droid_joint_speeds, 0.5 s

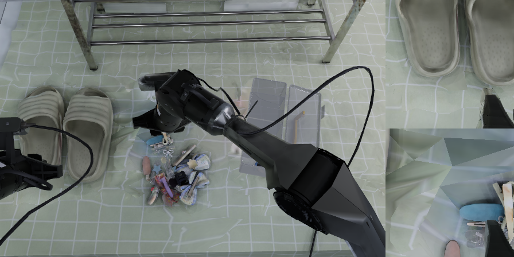R joints 48 139 -127 -1 67 38, 362 114 60, 15 18 -97, 21 -97 -14, 22. L joints 21 55 -39 -16 49 24, 237 336 168, 50 0 -86, 2 -100 1, 20. Camera 9 49 761, 45 0 -89, -1 -100 0

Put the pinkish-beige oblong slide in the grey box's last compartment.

[-0.01, 0.05, -0.06, 0.00, 0.02, -0.04, 0.83, 0.00, 0.00, 0.00, 0.00, 0.00, 0.00, 0.81]
